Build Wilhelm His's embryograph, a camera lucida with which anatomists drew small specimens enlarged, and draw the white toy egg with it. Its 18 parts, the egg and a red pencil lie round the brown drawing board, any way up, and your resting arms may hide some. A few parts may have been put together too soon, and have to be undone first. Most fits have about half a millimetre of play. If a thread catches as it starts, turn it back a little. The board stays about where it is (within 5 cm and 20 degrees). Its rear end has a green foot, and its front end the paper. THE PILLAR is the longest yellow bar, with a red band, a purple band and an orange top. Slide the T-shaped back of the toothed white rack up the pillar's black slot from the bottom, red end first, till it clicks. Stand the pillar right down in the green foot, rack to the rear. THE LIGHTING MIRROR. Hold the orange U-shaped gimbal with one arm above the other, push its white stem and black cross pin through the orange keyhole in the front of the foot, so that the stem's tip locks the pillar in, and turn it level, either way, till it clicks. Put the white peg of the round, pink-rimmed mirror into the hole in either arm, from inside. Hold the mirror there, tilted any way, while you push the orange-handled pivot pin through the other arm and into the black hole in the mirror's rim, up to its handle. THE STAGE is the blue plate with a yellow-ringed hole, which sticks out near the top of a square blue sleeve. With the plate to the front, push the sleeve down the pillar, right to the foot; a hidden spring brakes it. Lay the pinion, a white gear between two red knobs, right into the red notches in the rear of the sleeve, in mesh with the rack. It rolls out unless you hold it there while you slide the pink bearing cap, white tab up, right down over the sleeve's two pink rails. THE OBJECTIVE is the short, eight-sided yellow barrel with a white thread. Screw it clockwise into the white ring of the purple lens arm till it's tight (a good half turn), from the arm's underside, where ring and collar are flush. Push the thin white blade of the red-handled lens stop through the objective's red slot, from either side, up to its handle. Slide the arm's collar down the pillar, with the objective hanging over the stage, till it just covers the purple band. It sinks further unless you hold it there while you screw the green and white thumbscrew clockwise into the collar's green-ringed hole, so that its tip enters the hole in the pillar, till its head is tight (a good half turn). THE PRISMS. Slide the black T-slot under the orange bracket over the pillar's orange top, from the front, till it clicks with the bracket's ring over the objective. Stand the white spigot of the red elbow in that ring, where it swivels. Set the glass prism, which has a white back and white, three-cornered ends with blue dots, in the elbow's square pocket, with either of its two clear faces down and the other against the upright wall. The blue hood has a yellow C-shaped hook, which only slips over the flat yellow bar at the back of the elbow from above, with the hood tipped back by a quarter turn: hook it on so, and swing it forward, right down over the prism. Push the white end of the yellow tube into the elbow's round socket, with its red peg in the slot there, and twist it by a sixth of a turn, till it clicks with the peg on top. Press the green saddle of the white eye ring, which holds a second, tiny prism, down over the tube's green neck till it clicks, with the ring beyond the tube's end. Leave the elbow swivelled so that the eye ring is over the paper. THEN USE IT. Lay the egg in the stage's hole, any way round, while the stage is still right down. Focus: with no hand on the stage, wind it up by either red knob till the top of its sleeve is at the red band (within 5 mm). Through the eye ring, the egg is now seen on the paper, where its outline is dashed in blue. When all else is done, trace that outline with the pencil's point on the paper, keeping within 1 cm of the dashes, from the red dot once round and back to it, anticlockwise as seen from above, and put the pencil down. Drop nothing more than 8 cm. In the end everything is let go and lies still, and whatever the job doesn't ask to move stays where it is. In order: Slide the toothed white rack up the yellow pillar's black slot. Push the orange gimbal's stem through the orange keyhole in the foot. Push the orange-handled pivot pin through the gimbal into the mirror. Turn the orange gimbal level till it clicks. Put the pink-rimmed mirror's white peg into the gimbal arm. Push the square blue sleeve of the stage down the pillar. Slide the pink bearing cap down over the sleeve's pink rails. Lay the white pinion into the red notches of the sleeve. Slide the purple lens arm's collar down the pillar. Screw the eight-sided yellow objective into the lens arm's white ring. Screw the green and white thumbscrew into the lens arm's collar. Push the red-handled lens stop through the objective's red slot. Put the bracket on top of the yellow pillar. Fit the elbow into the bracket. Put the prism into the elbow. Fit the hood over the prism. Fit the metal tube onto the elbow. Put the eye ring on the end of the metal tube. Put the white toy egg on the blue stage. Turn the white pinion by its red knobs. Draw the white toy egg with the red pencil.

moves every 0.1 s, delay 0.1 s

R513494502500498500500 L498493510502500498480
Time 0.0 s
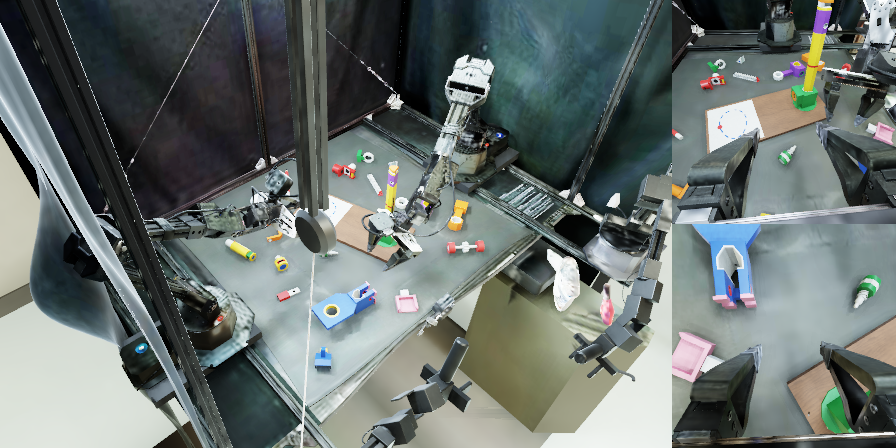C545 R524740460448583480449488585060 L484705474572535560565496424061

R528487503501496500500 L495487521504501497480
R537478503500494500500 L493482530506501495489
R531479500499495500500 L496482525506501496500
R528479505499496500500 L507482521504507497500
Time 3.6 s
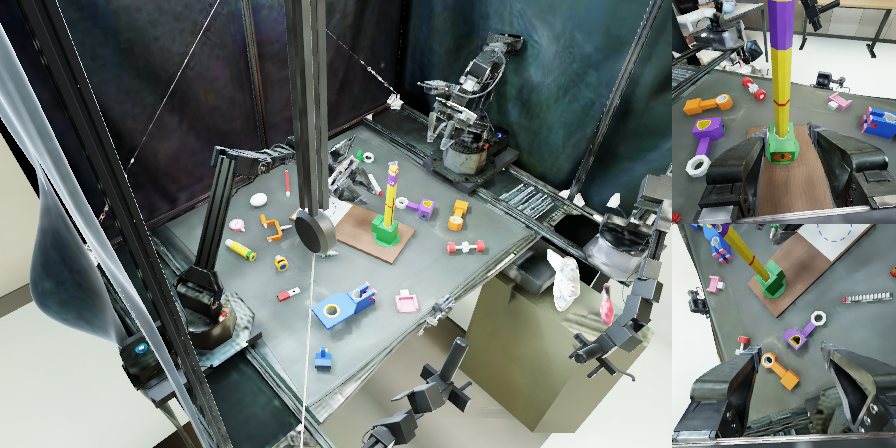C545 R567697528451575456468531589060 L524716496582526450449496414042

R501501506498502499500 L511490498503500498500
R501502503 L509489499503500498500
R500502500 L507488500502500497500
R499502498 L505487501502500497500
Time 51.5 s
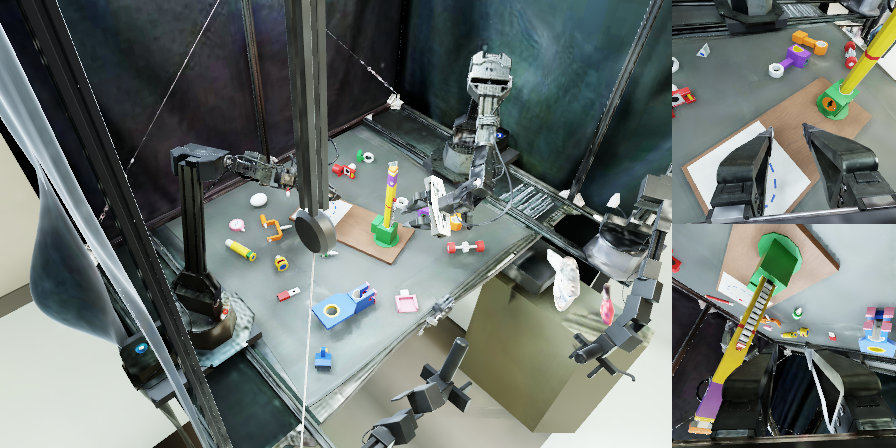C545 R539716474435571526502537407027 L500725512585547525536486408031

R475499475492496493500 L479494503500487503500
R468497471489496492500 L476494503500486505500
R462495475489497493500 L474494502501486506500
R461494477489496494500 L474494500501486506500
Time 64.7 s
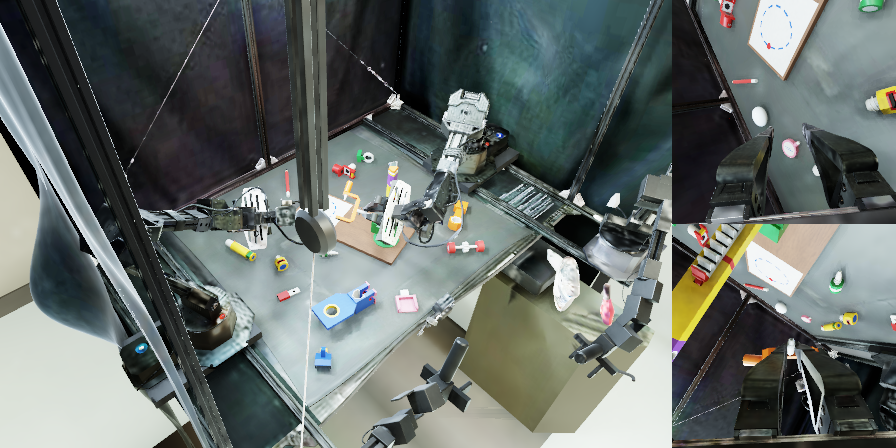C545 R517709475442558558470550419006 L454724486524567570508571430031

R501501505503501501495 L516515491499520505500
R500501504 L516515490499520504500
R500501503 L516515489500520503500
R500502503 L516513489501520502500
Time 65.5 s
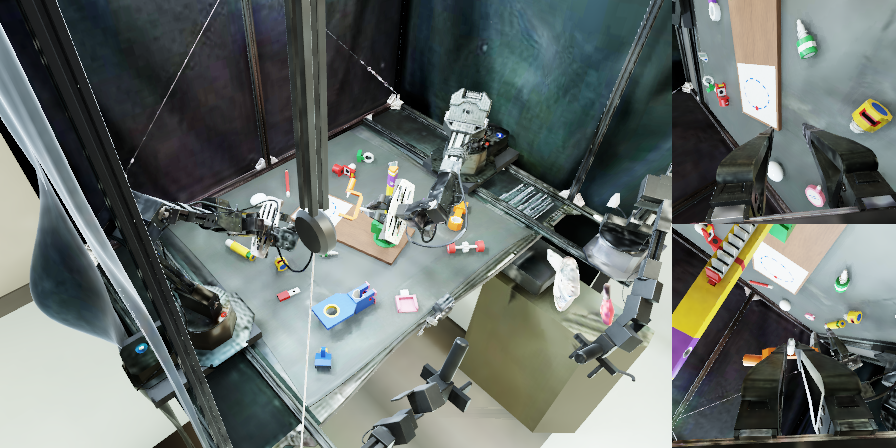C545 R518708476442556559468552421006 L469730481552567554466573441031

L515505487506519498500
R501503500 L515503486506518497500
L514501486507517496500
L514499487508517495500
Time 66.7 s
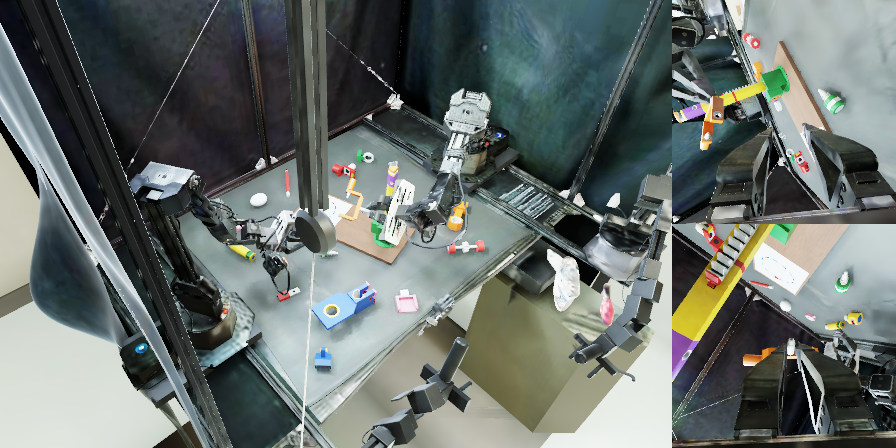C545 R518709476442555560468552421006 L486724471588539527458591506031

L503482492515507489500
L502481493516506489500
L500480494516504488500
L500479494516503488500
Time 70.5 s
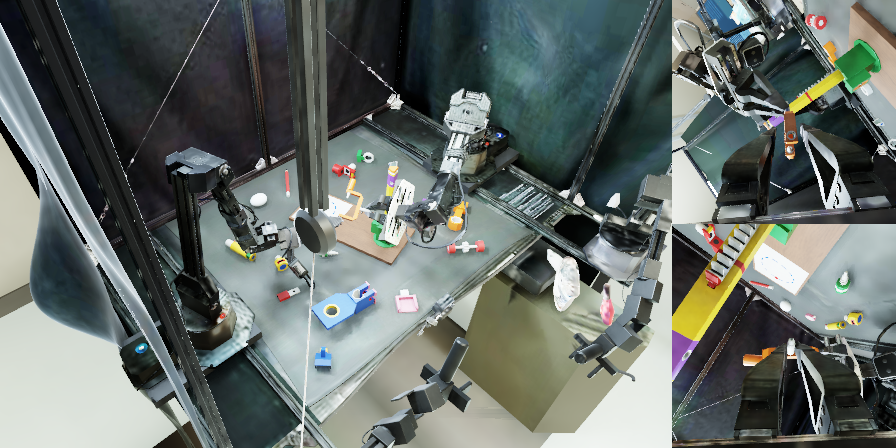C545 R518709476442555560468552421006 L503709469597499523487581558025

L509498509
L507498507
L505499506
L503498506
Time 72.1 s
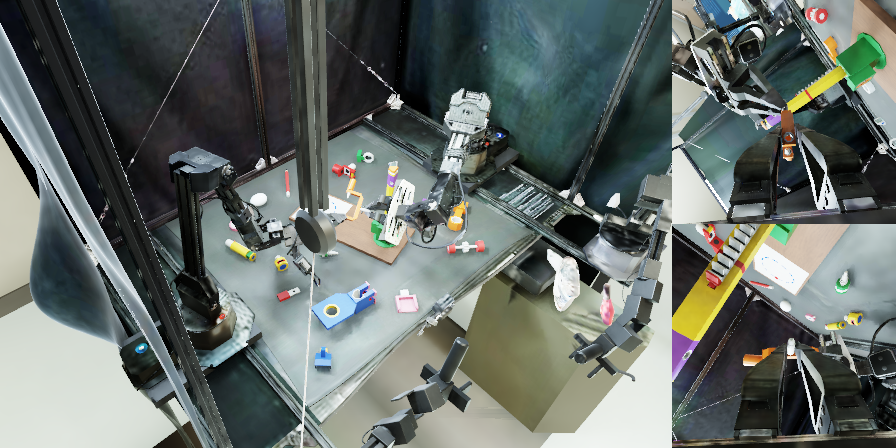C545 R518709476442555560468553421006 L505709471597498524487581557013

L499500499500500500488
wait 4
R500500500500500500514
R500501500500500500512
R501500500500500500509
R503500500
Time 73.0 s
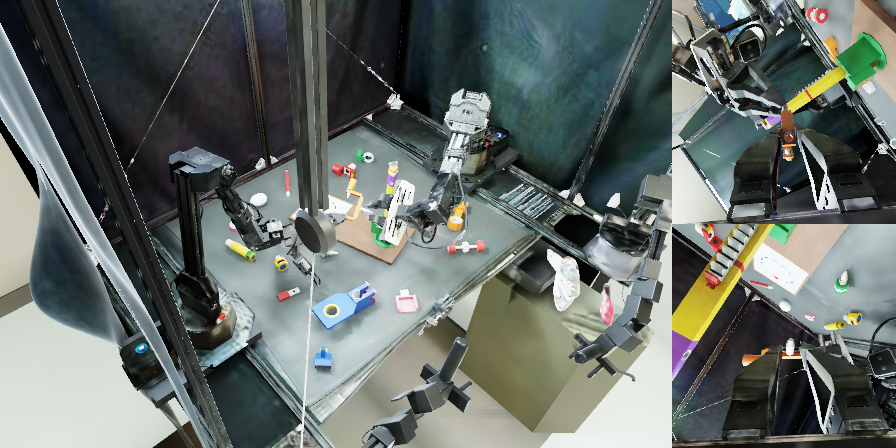C545 R518709476442555560469552421017 L505709471597498524487581557013

R511492492
R520485483
R524480474495499506500 L498500503500499500490
R523479470489499512500 L496500506500498500490
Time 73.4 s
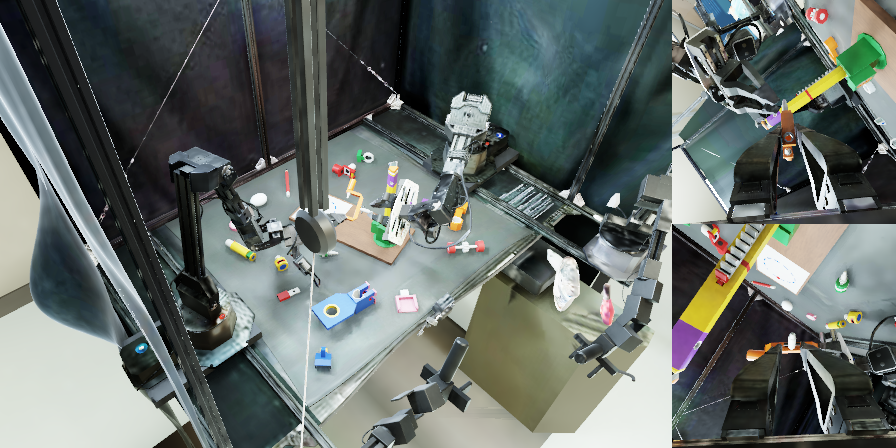C545 R521706473442555560467552421017 L505709471597498524487581557013

R517480473484500515500 L485492508507501502490
R512483478483501515500 L474484508514505503490
R509483482482501515500 L473485504518508506490
R509482484482501514500 L479489497518511507490
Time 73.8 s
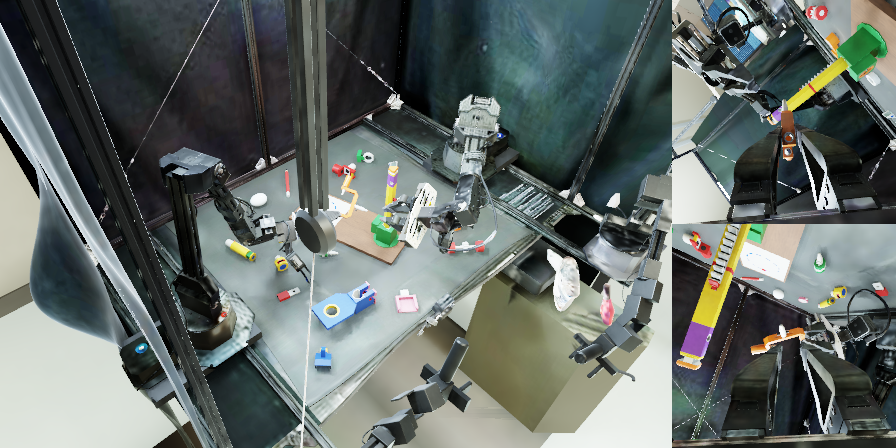C545 R527702465433553552459532415017 L500706472598498520488575565013

R509480486481501514500 L489496488517514509490
R510481487481501513500 L494501486515516510490
R508481487480500512500 L497505486514516511490
R507482488479499511500 L499508487513516511490
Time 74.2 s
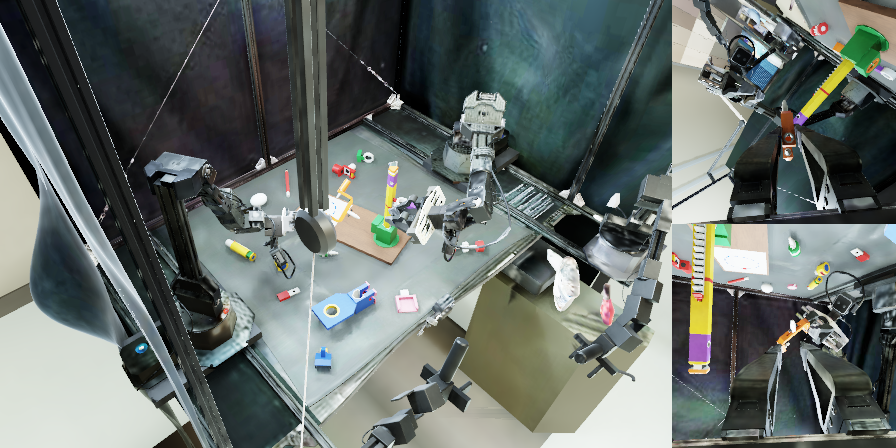C545 R529698460425551542454506411017 L496705466600506501495561579012

R504482490479499510500 L503512486512517511490
R503482492478500510500 L507514485510518511490
R502482493478500508500 L511514482510519510490
R501483494478499507500 L515516479508520509490
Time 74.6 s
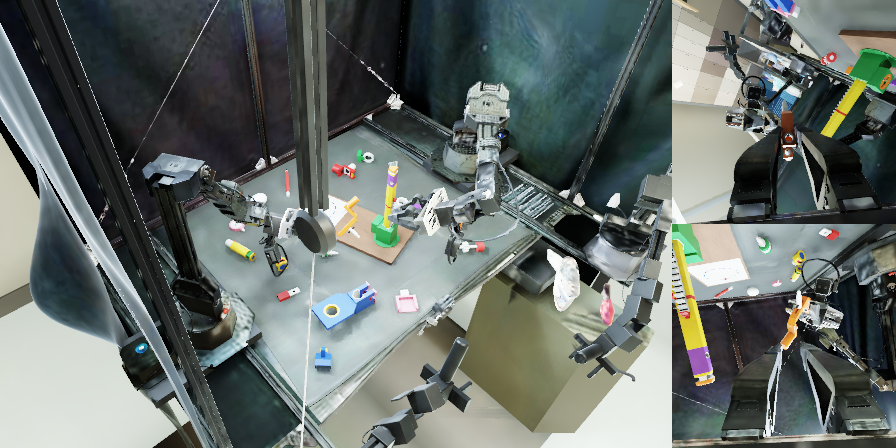C545 R530694456419550530454479414017 L497709458596520481507549587012

R499483496477499506500 L511511488505513506490
R497485498477499505500 L506505498503505503490
R497487500477499504500 L503501505
R495487502476499503500 L502500507
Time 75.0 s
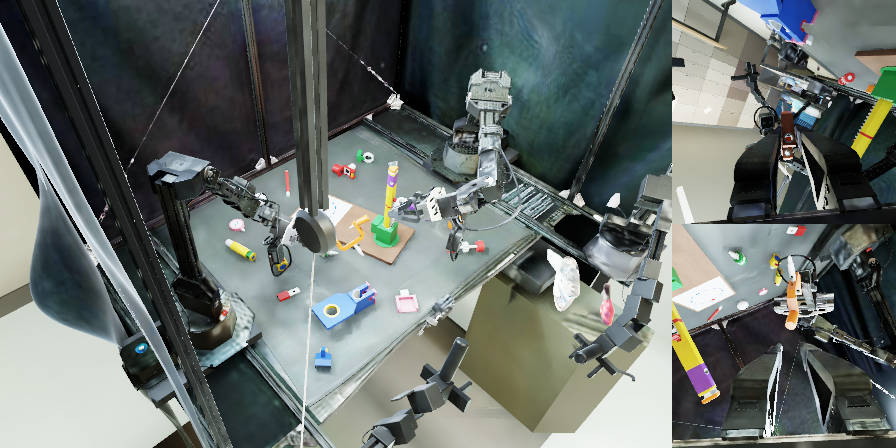C545 R529691455415550516457454422017 L500712452591528468517545588012

R494489504476499501500 L502500507
R494490507477500500500 L502500507
R494492509477500499500 L502500505
R496494510477500498500 L501500503
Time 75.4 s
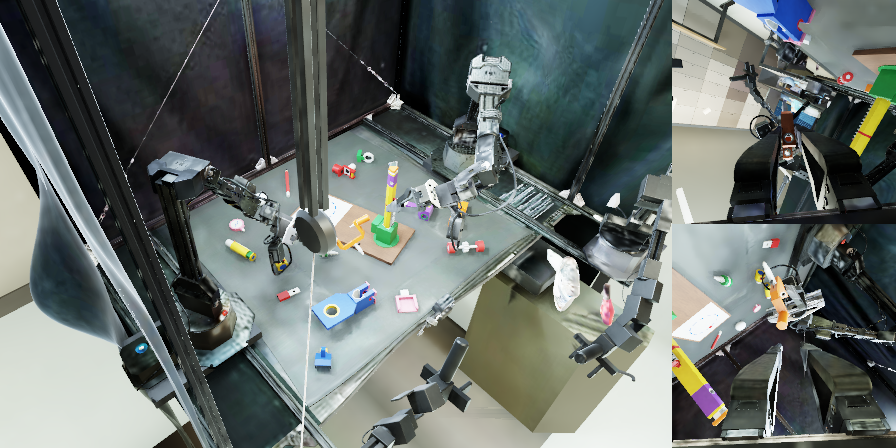C545 R528689456414552502459434438017 L500712453591528469517544588012

R498495510476500497500 L501499502
R500496510477500496500
R500498511477500495500
R500499513477501494500
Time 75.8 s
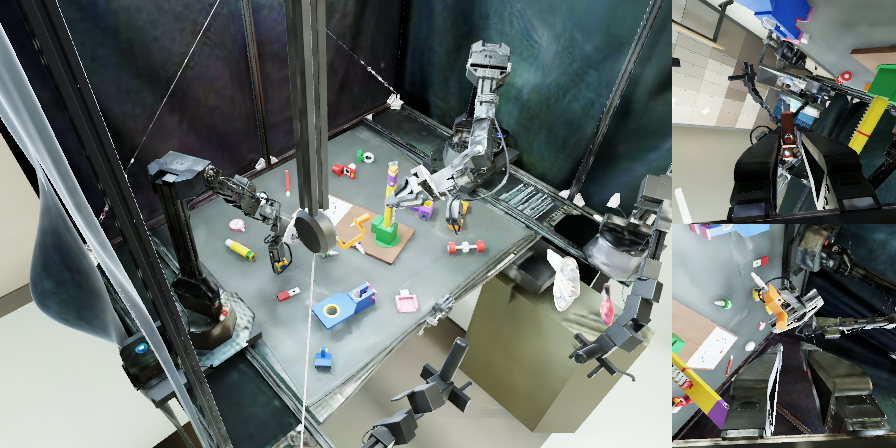C545 R528689459416553487456421458017 L500712454591528469516544588012

R495503509484501495500
R493506504491501497500
R491507501495502498500
R493506500496501499500
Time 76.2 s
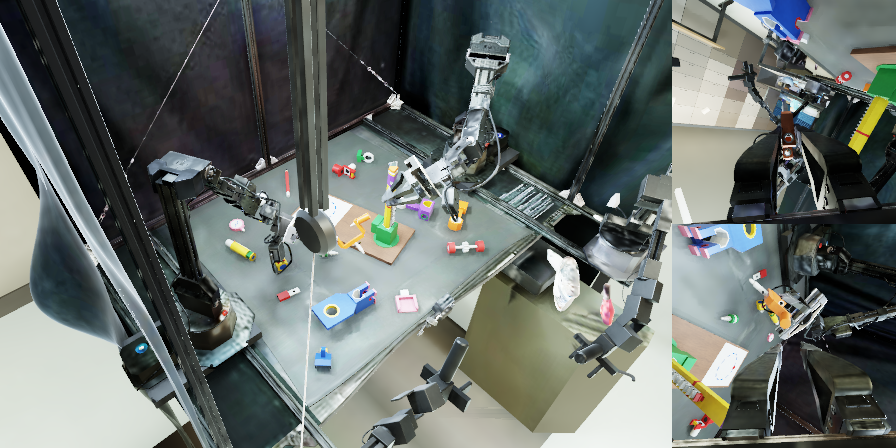C545 R526690461419554479452417471017 L500712454591528469516544588012

R493507500497501499500
R493508500497501499500
R493508499497501499500
R494509499
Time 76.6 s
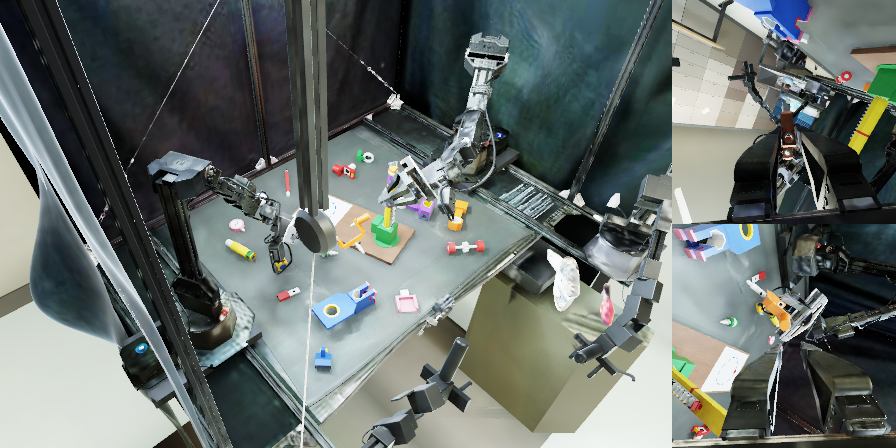C545 R524691461419554477452416474017 L500712454591528469516544588012

R496508499
R498506500
R498505500
R498506500
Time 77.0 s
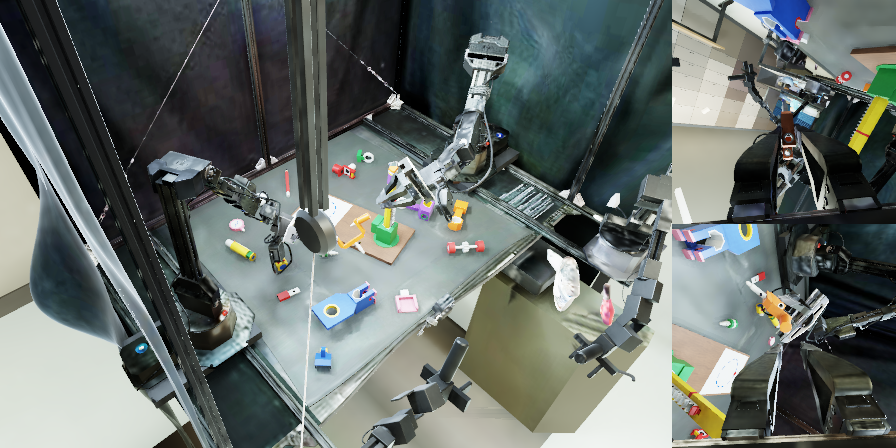C545 R523692461419553477452416474017 L500712454591528469516544588012

R498505500
R499504500
R500502499
hold
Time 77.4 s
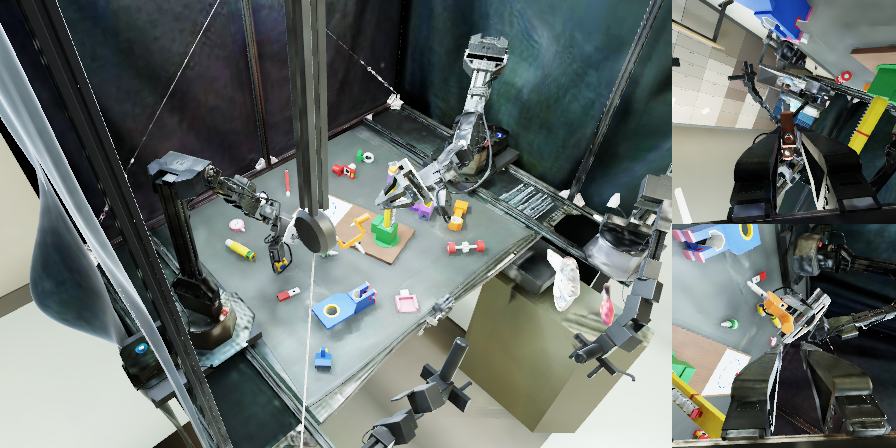C545 R523693461419554477451416475017 L500712454591528469516544588012

hold
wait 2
R494505496502503502509
R488509493504507505509
R484507493502505505505
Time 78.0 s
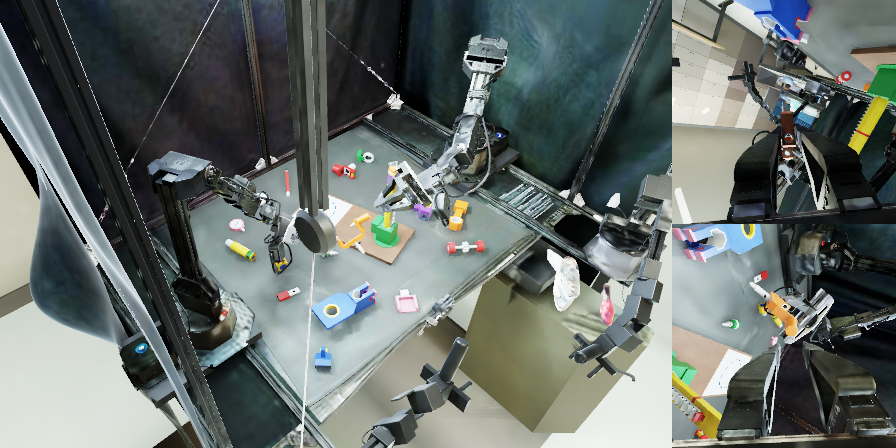C545 R522695461418554480451416475023 L500712454591528469516544588012

R485503493500502503500
R490498495
R489498497
R491497495
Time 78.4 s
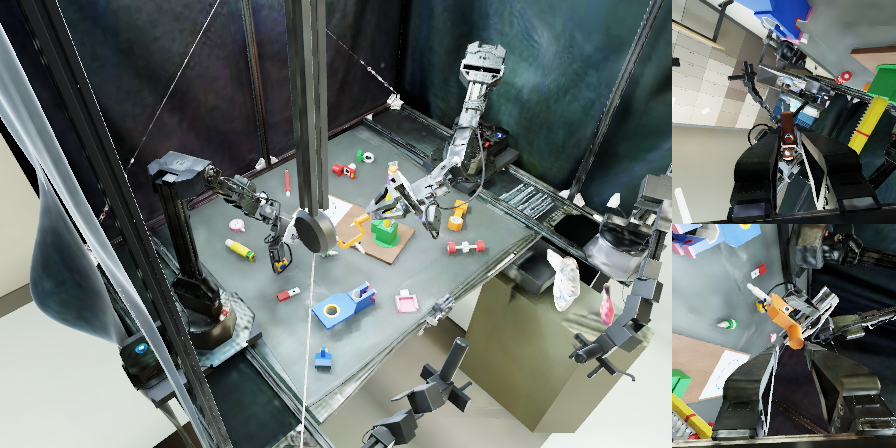C545 R517699460416552484453416475026 L500712454591528469516544588012

R491498496
R493497497
R494497496
R494497496
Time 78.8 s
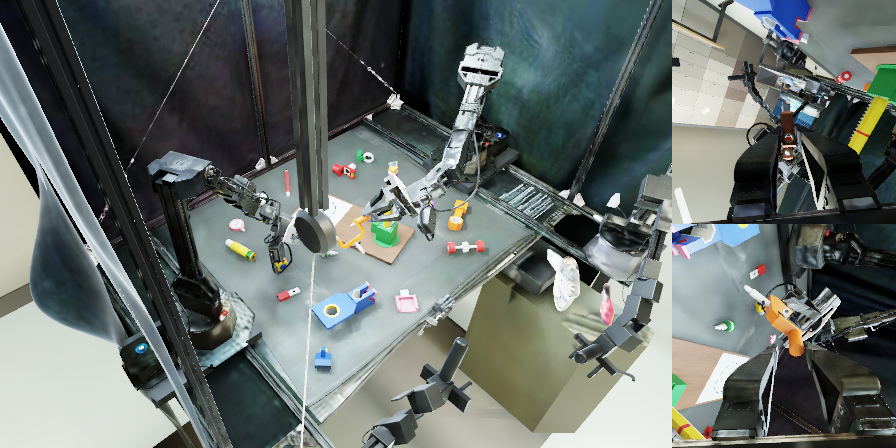C545 R515700459416552484453416475026 L500712454591528469516544588012

R492498496
R494496496
R496495497
R498494497
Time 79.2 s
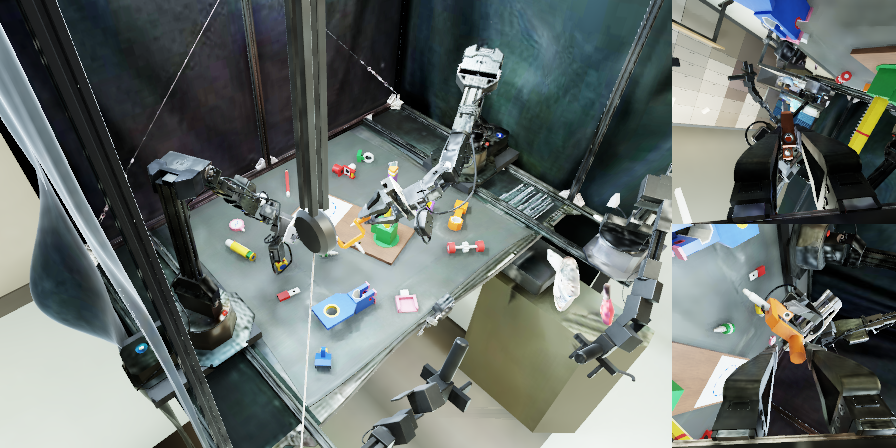C545 R513701459416552484453416475026 L500712454591528469516544588012

R499494497
R499493498
R499494498
R499494499
R499496499
R499496500
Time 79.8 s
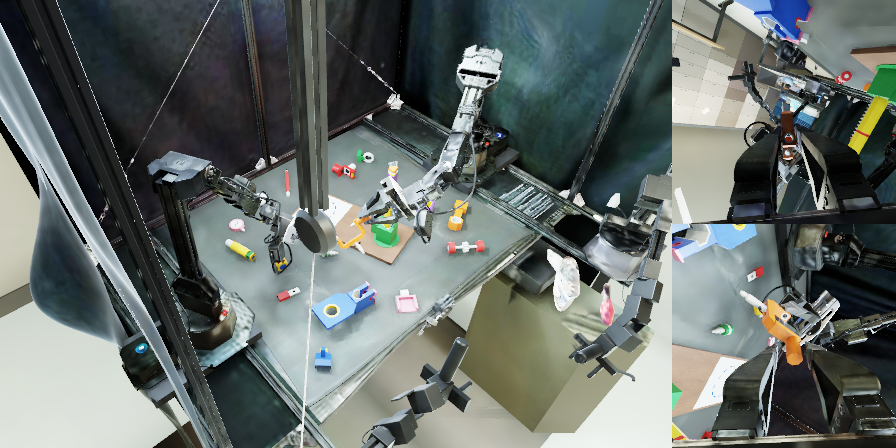C545 R513700458416551483453415475026 L500712454591528469516544588012

R500497500
R500498500
R500498500
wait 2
R500500500500500500474
R500500500500500500474
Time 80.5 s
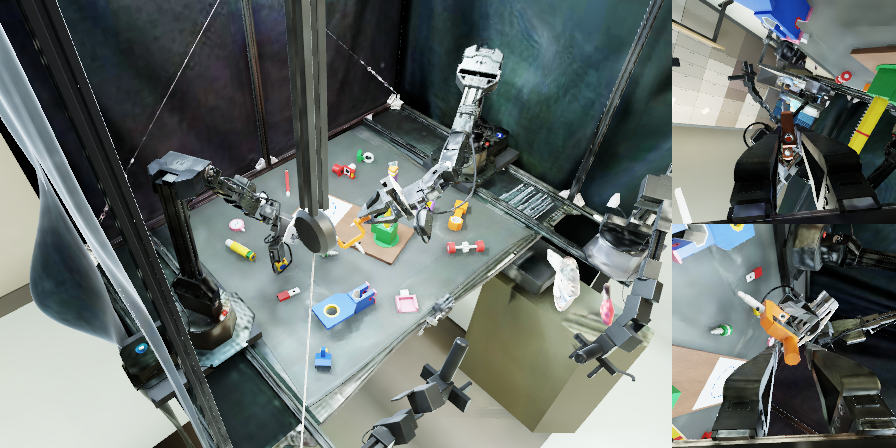C545 R513700458416551483453415476020 L500712454591528469516544588012

R500499500501500501487
R500500500500500500487
R500500500500500500487
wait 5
R501498501501500498490
R502496502501500496490
R504494501501500495490
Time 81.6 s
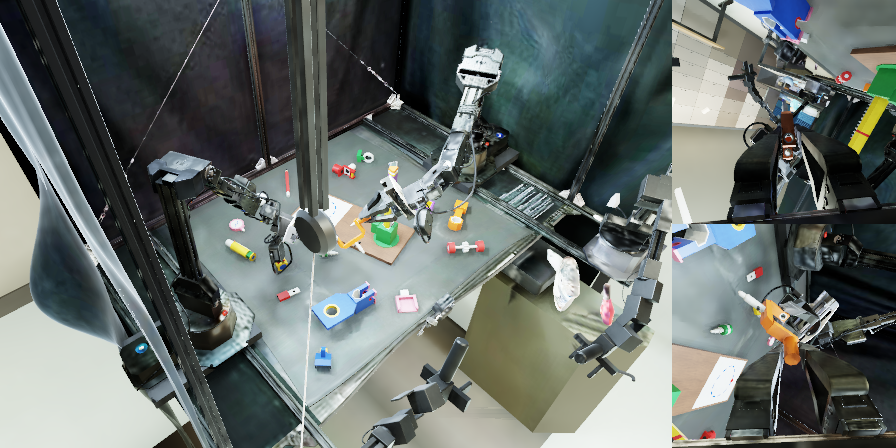C545 R513700458416552484452416475014 L500712454591528469516544588012

R505494502500501494490
R507493501500500494490
R507492501500500494490
R509493501500500496490
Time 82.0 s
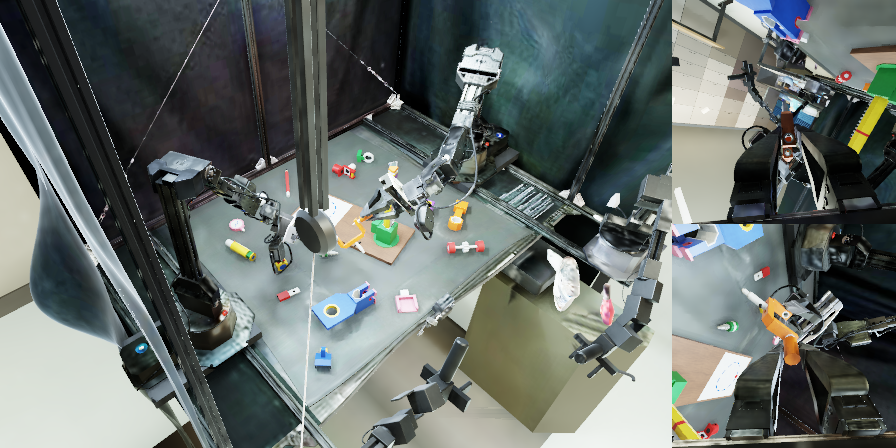C545 R514699458420558485447420473014 L500712454591528469516544588012

R510493501
R511493500
R509494499
R510492500
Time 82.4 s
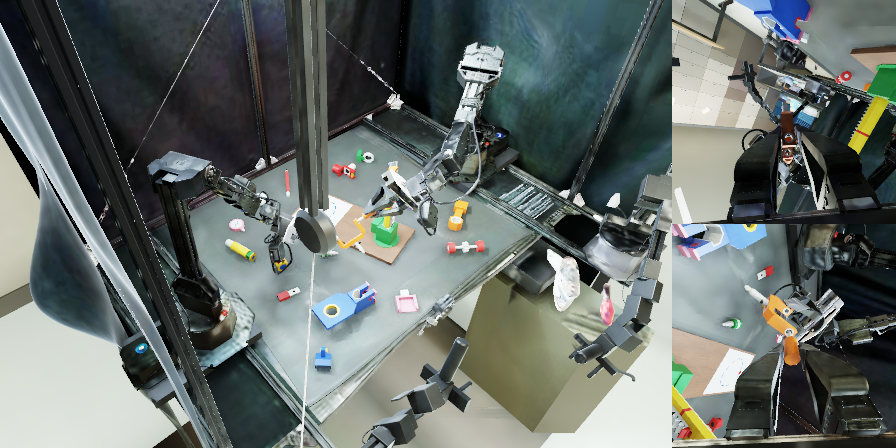C545 R516697459421560486445421474014 L500712454591528469516544588012

R511490500
R510493500
R508497499
R505499499
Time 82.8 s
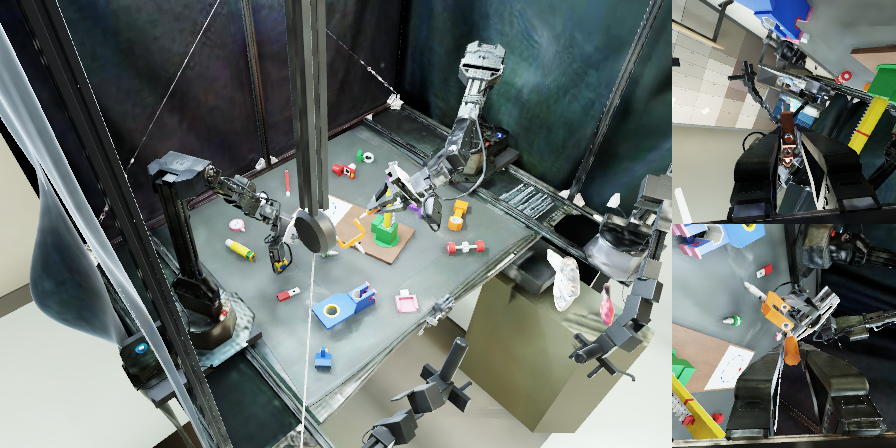C545 R518694460421559486445421474014 L500712454591528469516544588012

R505500499
R505500499
R505500499
R504501499
R502502500
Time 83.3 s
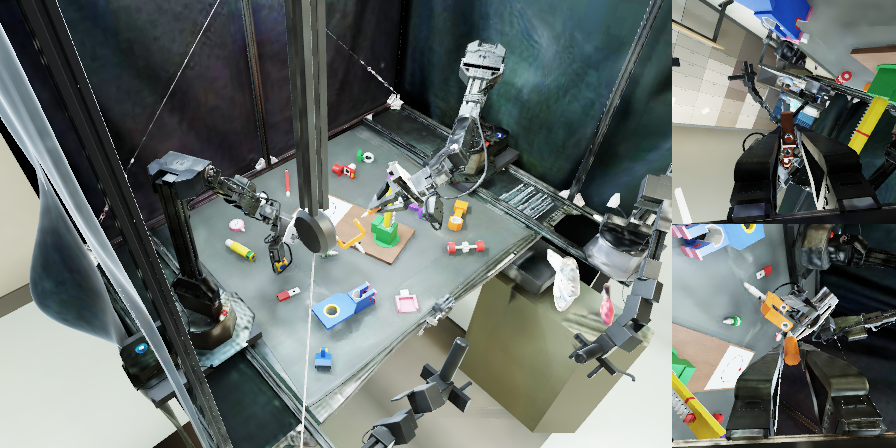C545 R519694459421559485445421474014 L500712454591528469516544588012

R501503501
R500502501
R501502500
hold
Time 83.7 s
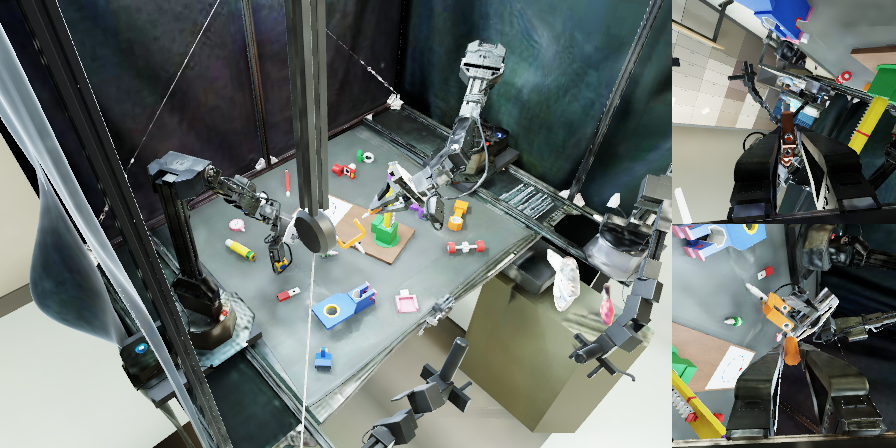C545 R519694459421560485445421474014 L500712454591528469516544588012

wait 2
R509490507497500499490
R517480513495500499490
R518478512495500500490
R508481519491502499490 L501500505494499502490
R500484528488503498490 L502499510489498503490
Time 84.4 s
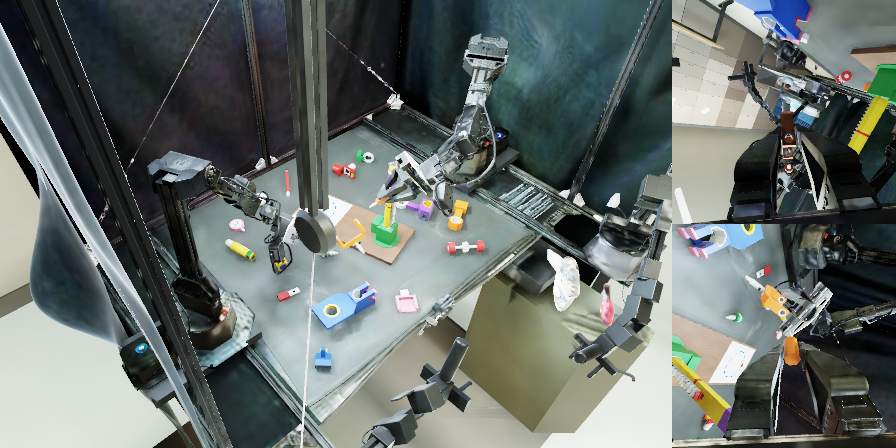C545 R524688463422559482445420477014 L500712454591528469516545588012

R493482536485504498490 L503499514487498504490
R491489526490504499490 L502499510492498503490
R495492526490503499490 L502500511491498503490
R500493530488503498490 L502499514488497504490
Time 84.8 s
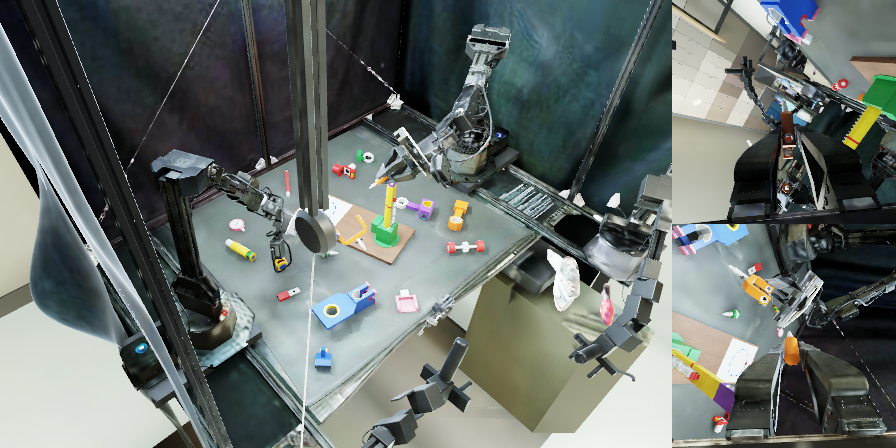C545 R524682473422557476443418491014 L502711457590528467512557581012

R501490534486503499490 L503499516487497505490
R501493537485504498490 L503499516487497506490
R502496538485503498490 L503500516486497506490
R503498535486503498490 L502500516487497505490
